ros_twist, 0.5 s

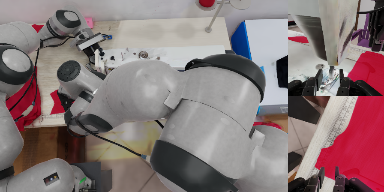R 313 170 43, -1 -1 -100, 90 44 -1, 25. L 464 118 25, -82 -48 -31, -50 86 1, 37. Camera 65 -8 908, 31 -4 -95, -6 -100 2

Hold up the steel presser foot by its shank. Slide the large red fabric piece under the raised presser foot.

right_twist: {linear: {x: -0.001, y: 0.002, z: 0.000}, angular: {x: 0.00, y: 0.00, z: 0.00}}
right_gripper: {position: 0.025}
left_twist: {linear: {x: 0.001, y: -0.001, z: 0.000}, angular: {x: -0.01, y: 0.00, z: 0.02}}
left_gripper: {position: 0.037}
